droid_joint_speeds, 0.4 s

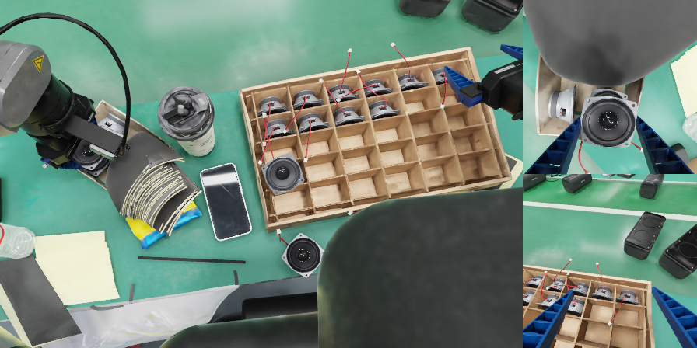R joints -2 -28 -23 -125 132 -73 75, 431 -312 226, 75 23 -62, 29 -96 -1, 101. L joints -53 65 -55 -74 -95 -79 8, 383 372 98, -10 -5 -99, -90 43 7, 66. Camera 122 70 873, 23 -2 -97, -9 -100 0

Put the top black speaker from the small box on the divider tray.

[0.00, 0.00, 0.00, 0.00, 0.00, 0.00, 0.00, 0.00, -0.45, 0.40, -0.12, -0.35, 0.38, -0.31, -0.18, 0.50]
